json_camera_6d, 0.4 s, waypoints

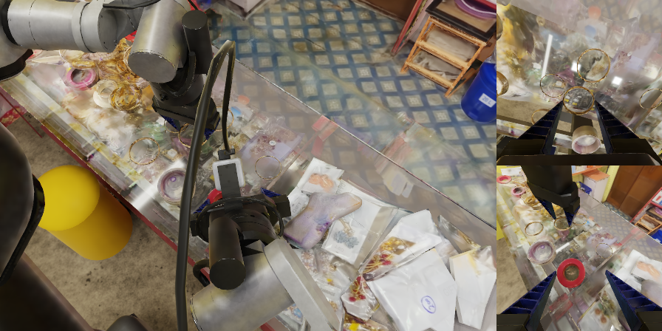R -22 56 670, -13 -34 93, 98 -20 6, 97. L -116 -73 783, 4 37 93, 94 30 -16, 64. Camera 697, 0 -46 -89
{"right": {"position": [-0.022, 0.056, 0.670], "rotation": [-0.162, -0.920, -0.358, 0.978, -0.197, 0.062], "gripper": 0.097}, "left": {"position": [-0.116, -0.073, 0.783], "rotation": [0.341, -0.879, 0.333, 0.939, 0.302, -0.165], "gripper": 0.064}}

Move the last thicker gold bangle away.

{"right": {"position": [-0.042, 0.097, 0.679], "rotation": [-0.038, -0.807, -0.589, 0.996, -0.076, 0.040], "gripper": 0.096}, "left": {"position": [-0.092, -0.044, 0.786], "rotation": [0.316, -0.887, 0.337, 0.948, 0.279, -0.153], "gripper": 0.054}}
